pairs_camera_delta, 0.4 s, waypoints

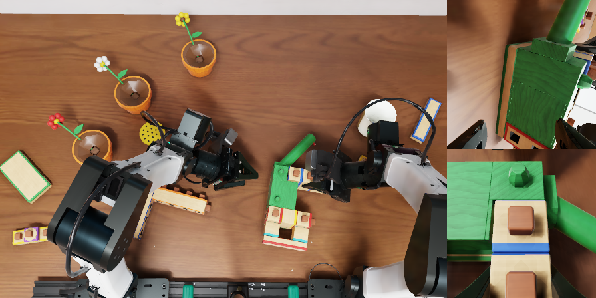R 197 70 870, -71 13 69, 17 -92 35, 31. L 55 67 865, 84 30 45, 53 -36 -77, 47. Camera 901, 0 -34 -94

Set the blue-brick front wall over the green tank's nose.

R: position x=+17 y=+20 z=+19 rotation rx=-2.6 ry=+6.7 rz=-2.3 grip=-31 | L: position x=+0 y=+0 z=+0 grip=+1
